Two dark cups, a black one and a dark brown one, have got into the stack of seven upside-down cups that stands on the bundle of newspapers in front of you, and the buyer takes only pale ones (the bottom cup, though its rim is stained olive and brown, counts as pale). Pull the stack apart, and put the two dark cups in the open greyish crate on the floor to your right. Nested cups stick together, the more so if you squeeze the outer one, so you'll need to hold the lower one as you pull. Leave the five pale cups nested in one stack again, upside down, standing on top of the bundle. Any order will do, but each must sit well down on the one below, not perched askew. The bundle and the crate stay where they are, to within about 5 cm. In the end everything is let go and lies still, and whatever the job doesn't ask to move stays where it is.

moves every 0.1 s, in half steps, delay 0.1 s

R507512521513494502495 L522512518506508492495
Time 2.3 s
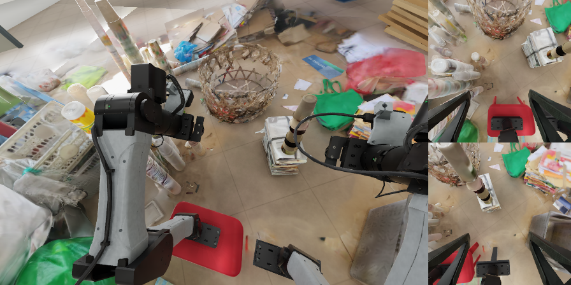C559 R566598291517586548595499468098 L462600322513588546596500472098

R514524543522488504495 L546522534511518483495
R509528545525486508494 L556524532510522480494
R503528544529482510494 L569522527512528477494
R501524547535480511500 L575522533515532474495
R497520541530480511500 L570520526512530475500
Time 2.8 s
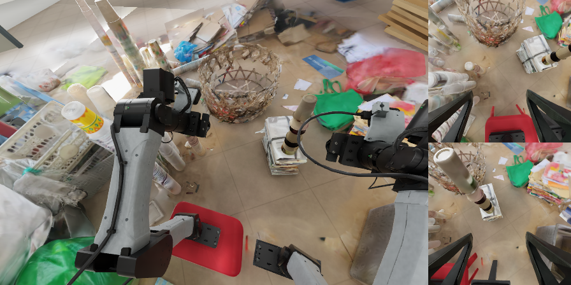C559 R571604300514578561596503474089 L469606331524583551593495465089

R494522539530478511500 L574520521513532473500
R496522540536476509500 L581520525516534472500
R493520532531478509500 L576518518512532475500
R490522529533474510500 L578520514512534472500
R494520535538472510500 L582526518514538471500
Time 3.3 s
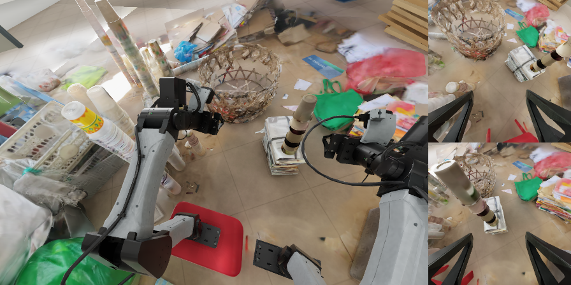C559 R574611309504564576598510486088 L481611339544571555585486450088

R488518523529476510500 L569526510507534477500
R485526522528472512500 L572530504507536477500
R490532524533470510500 L580526510513538473500
R490532515524474510500 L570524503509534478500
R482538509523472512500 L573532496504536478500
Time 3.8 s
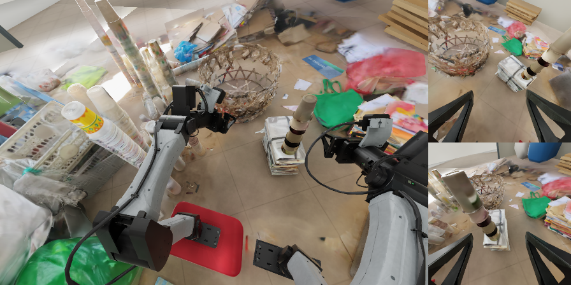C559 R576616316493545589599512502088 L493617345563558552572481434088

R483530512532470507500 L579530499512538475500
R484528505524474510500 L567524495508534479500
R478540500522470513500 L567534486504538479500
R479536501531466509500 L573528492512542475500
R474548494533462510500 L583536485514548471500
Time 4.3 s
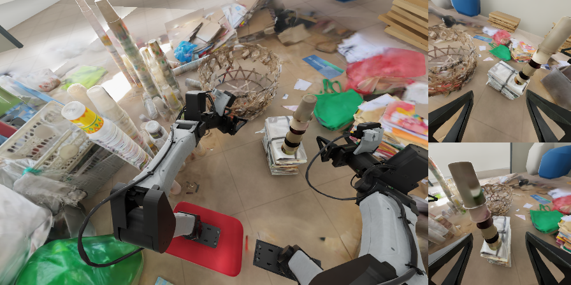C559 R576622319480526594598507519088 L505623349578544544557480420088

R467560486529458514500 L585548477512550472500
R461560480527456513500 L584548470510552471500
R461560476524456514500 L582546465509552473500
R465548476508466520500 L576546459508552475500
R474538480490478529500 L570544454508552475500
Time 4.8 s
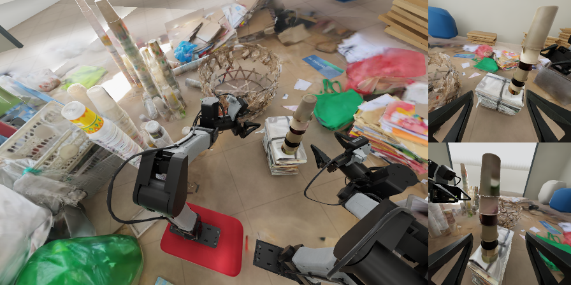C559 R572632318456501590590491543088 L522632349595521523526488404088

R485512486489488522500 L561542454507550477500
R494504490493494514500 L552540454503546481500
R497508492493496510500 L541534458500540487500
R499506493495498506500 L528516467498530490500
R500506496 L525504477503526490500
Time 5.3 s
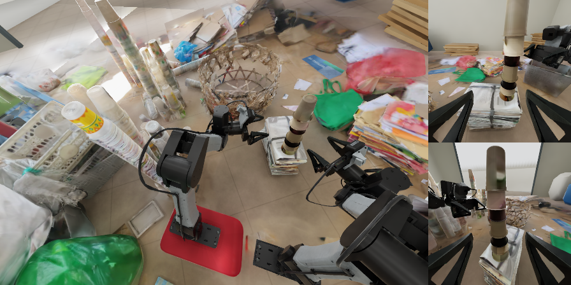C559 R571633317452500588588499548088 L531640344600509503504492400088

L525498481505522489500
L526504484504522491500
L523506485501520494500
L521504488503520495500
L521502488505518494500
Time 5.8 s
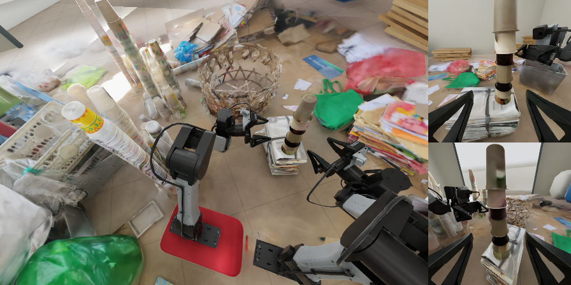C559 R571634316452501588588501548088 L535642342600504493493495400088

L521502488506518492500
L517502488503516495500
L512502490498512499500
L510496494501510498500
L509494495503508499500
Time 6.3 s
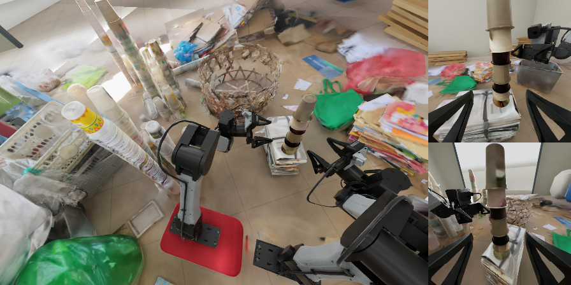C559 R571634316452501588588501548088 L537644341599501488488497401088

L509494495503508499500
L509494495503508499500
L506496496503506499500
L504500497
hold
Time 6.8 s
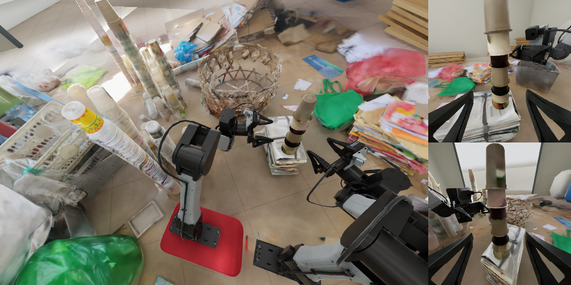C559 R571634316452501588588501548088 L538643340599500485485498401088

hold
hold
hold
R489496526500486500500 L526500502501514498500
R480494550500472500500 L550498503501528498500
R473490572503460499495 L567498495497538501500
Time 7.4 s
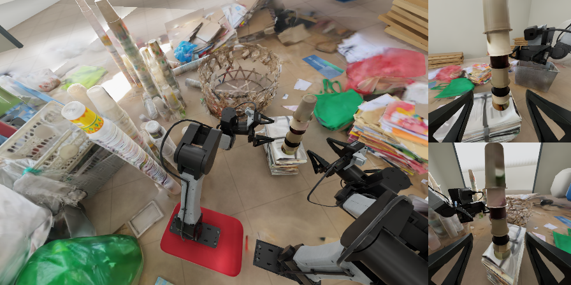C559 R571634319448501586586503552088 L542643342598500478478500402088

R464492576504454497495 L568496489497542501500
R458498566502466501494 L560494483501530498495
R456496557503480499494 L552498477500516500495
R456498548499490502494 L546502476496506503494
R462498550 L546498480499500502494
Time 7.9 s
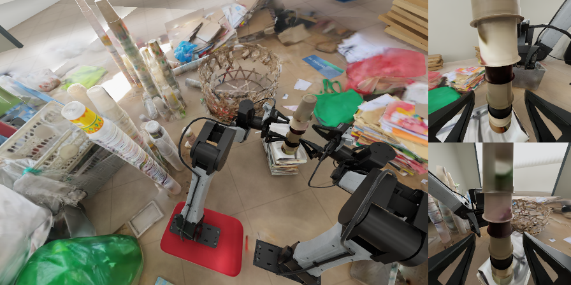C559 R562633331432500573573501568077 L555643338591500459459497409083

R472498547 L538496490503496499494
R480498544 L533498496503494499500
R490500533500504500495 L521500506501492498494
R498500526500504500495 L513502511501492498494
R501500521501502498494 L505502513500492500494
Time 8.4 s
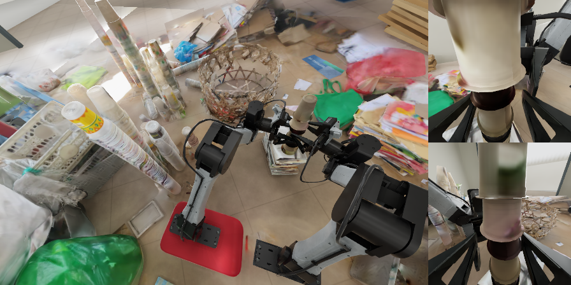C559 R558633335432501573573502568073 L561642334590500457457499410074

R500498518503500499494 L503500513497492501494
R501496516504500497494 L503498513500492500494
R499496515503500499494 L503496513500492500494
R498498513500500500494 L502496510500494500494
R498500508500500500494 L501496507500496500494
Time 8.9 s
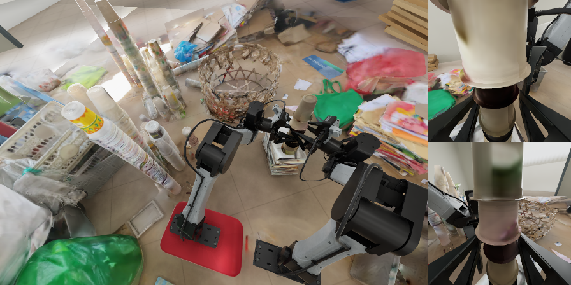C559 R558633337432501573573501568061 L561643335591500459460498409063

R500500504500500500494 L500498504500498500494
R502502501500500500494 L499496502500498500494
R500502500500500500494 L499496502500500500494
R500500500500500500494 L497498501500500500494
R500500500500500500494 L498498499500500500494
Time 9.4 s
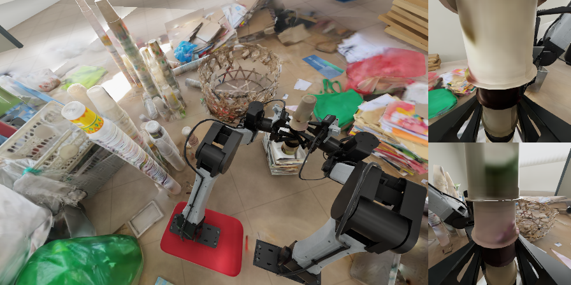C559 R558633338432501573573501568052 L562643336592500461461498408054

R498500499500500500495 L498498499500500500494
R498500499500500500495 L498498499500500500495
R500500500500500500507 L498498499500500500495
R501496498 L499498497500500500507
R502492496
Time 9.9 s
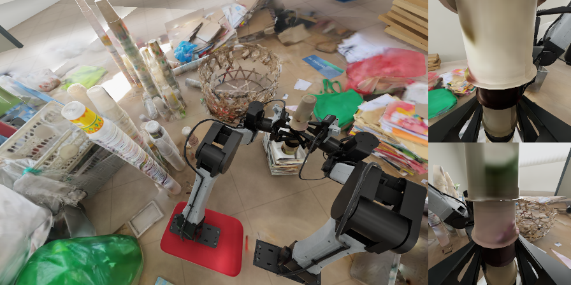C559 R558633338432501574574501568052 L562643336592500461461498408052

R503488495
R504484493
R504460493
R503436495
R501412494
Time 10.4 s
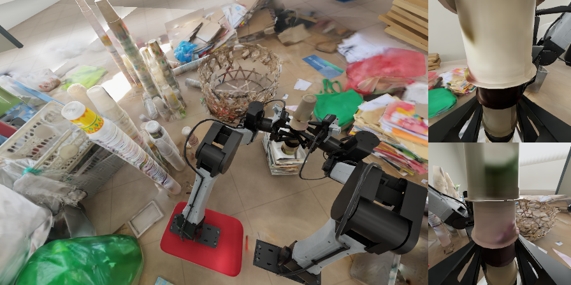C559 R558633338432501573573504568052 L562643336592500461461497408052

R501392494509500495500
R499398493513500491500 L500504500503500499536
R501410494516500490500 L500516500500500500536
R499434493513500491500 L500520500499500502518
R499468493506498496500 L500520500
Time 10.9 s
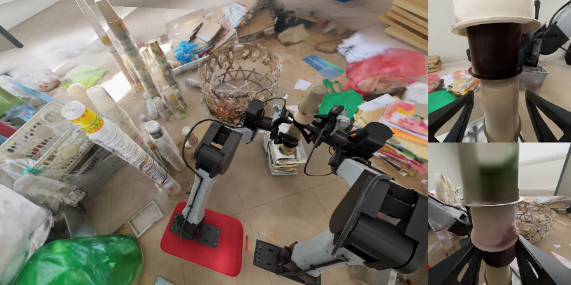C559 R559623338433501574574503567052 L562640336592500461461500408087

R499476493 L500520500
R499476493 L500516500
R499478493 L472510511
R498480495 L446502524
R498486495 L440498526
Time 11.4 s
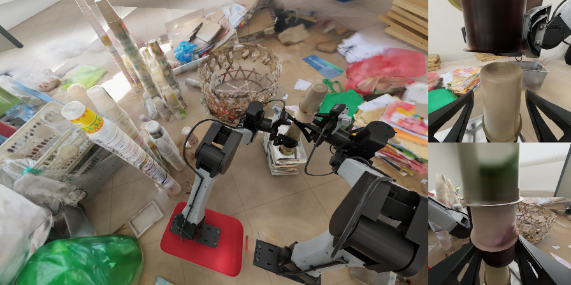C559 R559620338432501574574502568052 L560643336592500461461498408087

R497494496 L444462523
L456430512504506497500
L466410501506508496500
L473380500510508494500
L479362498515506492500
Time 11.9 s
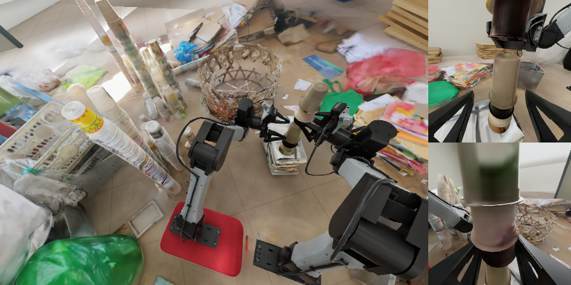C559 R558619338432500573573501568052 L552642341593501463463490408087

L485360499516506490500
L487378500520506487500
L487390500516506490500
L485404499509504495500
L486402497509504495500
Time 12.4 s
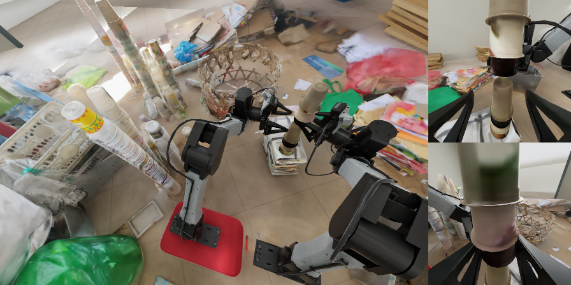C559 R558619337432500573573501568052 L551630342592501462462492408087

L486396497518504491500
L488400496519504489500
L487410496519504489500
L487416496515504492500
L487416496512504493500
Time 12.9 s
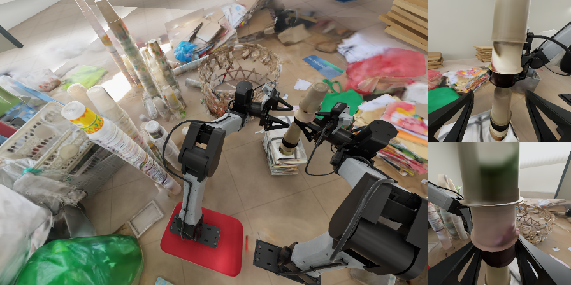C559 R558619337432500573573500568052 L551624342592501462462491408087

L485412495515504492500
L486412493515504492500
L486420493515504492500
L486428493516504490500
L486432493516504490500
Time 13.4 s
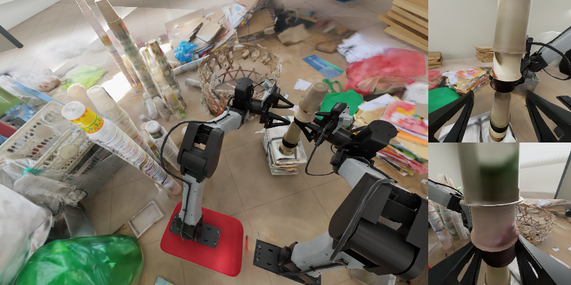C559 R558619337432500573573500568052 L550620343592501462462491408087

L486436493512504493500
L487442491509504495500
L490448493509504495500
L494460495510502494500
L497482496506502496500
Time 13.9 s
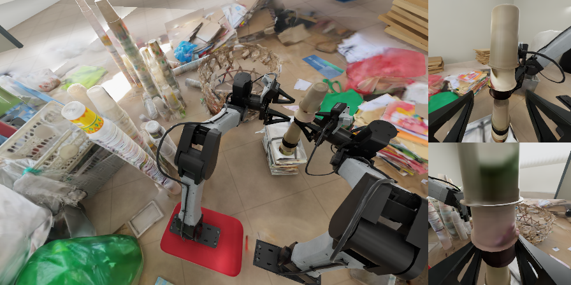C559 R558619337432500573573500568052 L549612342592500460460499408087

hold
L501508503
L501508503
L501506503
L501506503
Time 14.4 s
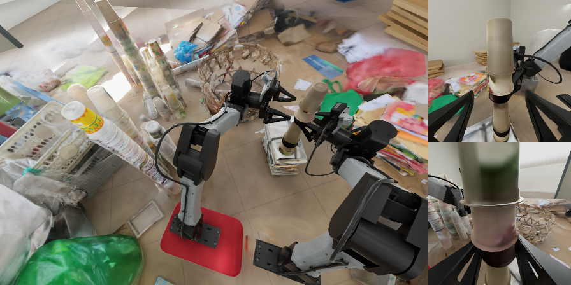C559 R558619337432500573573501568052 L549611341592500460460499408087

L501506503
L501506503
L501506503
L501506503
L501506503
L501506503
L501506503
L501506503
L502506501
L502506501
L502506501
L502506501
L520506492499498502495
L538506481499498502495
L552500472504498497494
L562496464506500496494
L557500470500500500494
L546506478
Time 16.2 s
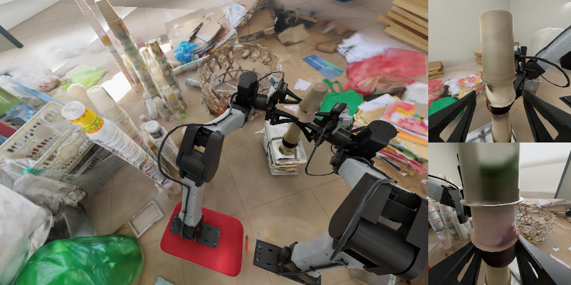C559 R558619337432500573573501568052 L555611338591500459459500409078

L531504491497496501494
L522500495500496500495
L514500498500498500494
L513498495500498500494
L513498495500498500494
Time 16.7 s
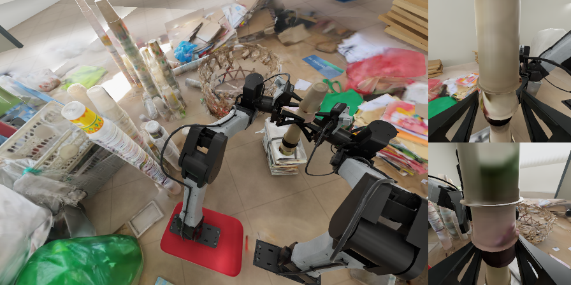C559 R558619337432500573573501568052 L558612337592500460460499408068

L512498495500500500494
L510500494500500500494
L506500496500500500494
L503500499499500502494
L502500501499500502494
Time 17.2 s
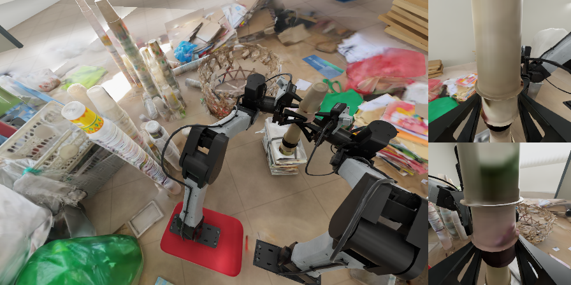C559 R558619337432500573573501568052 L559612336592500460460498408059

L500498500503500499494
L500498500504500497495
L500498500503500499495
L500494500500500500507
L500486500
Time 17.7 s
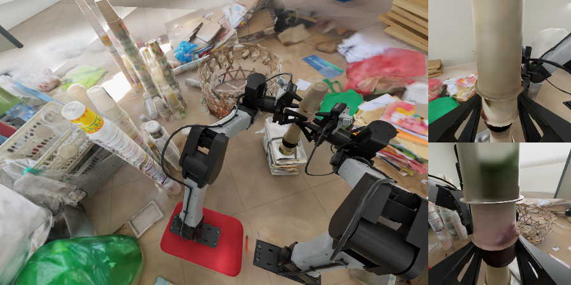C559 R558619337432500573573501568052 L559612336592500461461498408058

L500454500
L498426499
L497426496
L496412494506500496500
L494398490504500496500
